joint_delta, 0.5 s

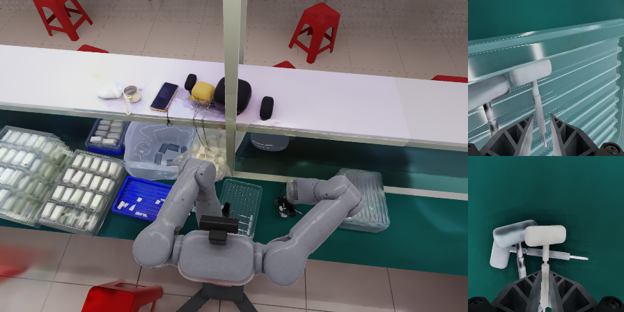R joints 21 -49 -79 -100 43 11 23, 324 -309 24, 0 0 -100, 99 14 0, 4. L joints -3 -106 70 -117 84 -16 -62, 280 -8 21, 57 -23 -79, 75 -23 61, 14. Camera -106 -47 1334, 48 3 -88, 10 -100 1

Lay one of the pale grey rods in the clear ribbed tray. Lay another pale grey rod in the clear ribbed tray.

R504501499498500500501496 L488504492483496498495499
